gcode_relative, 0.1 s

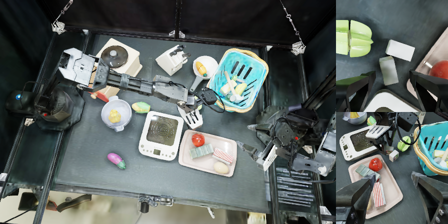R -92 -258 192, 49 71 -50, 82 -57 -1, 60. L -1 -89 38, 2 -26 -97, -87 -48 11, 50. Camera -299 -10 877, 36 2 -93, 9 -100 2

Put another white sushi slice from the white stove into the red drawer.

T1 G91 G1 X0.0 Y0.0 Z0.0 A0.0 B0.0 C0.0 S61.2
T2 G91 G1 X-0.2 Y0.4 Z-0.3 A0.0 B0.0 C0.0 S50.3
